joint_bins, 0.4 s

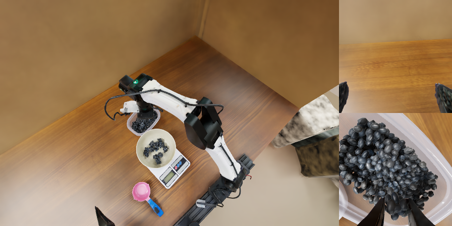R joints 13 132 119 -74 0 -41, 450 -149 87, 5 1 -100, 80 -59 3, 19. L joints 2 2 0 -6 6 3, 244 240 167, 99 -7 -11, -8 -100 -5, 96. Camera 144 -32 766, 33 -28 -90, -64 -77 0

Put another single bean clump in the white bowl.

129 130 141 112 127 185 49 128 128 128 128 128 128 255
